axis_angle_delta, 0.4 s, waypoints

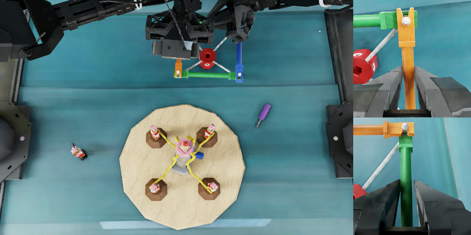R 301 -77 78, 7 76 -64, 100 -8 1, 14. L 208 0 89, -19 3 -98, 9 100 2, 10. Camera -160 12 775, 28 -1 -96, 0 -100 1

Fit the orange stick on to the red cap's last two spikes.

right position: 0.0 0.1 0.0; rotation: 0.00 0.37 0.93 0.2; gripper: 2.8
left position: 0.0 -0.1 0.1; rotation: 0.08 -0.01 1.00 0.3; gripper: 0.0
